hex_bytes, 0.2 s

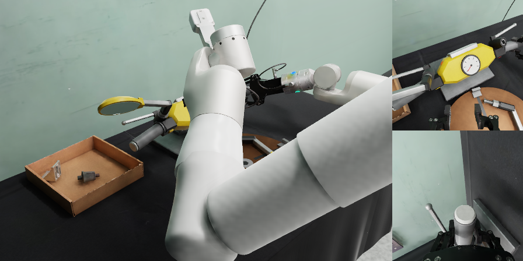R 128 518 1123, -86 36 35, 22 90 -38, 29. L 11 414 858, -20 67 71, 95 -6 32, 37. Camera 613, 0 50 87, 100 0 0

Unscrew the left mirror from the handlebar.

800800800800800800FFF8877517E18707A670473D
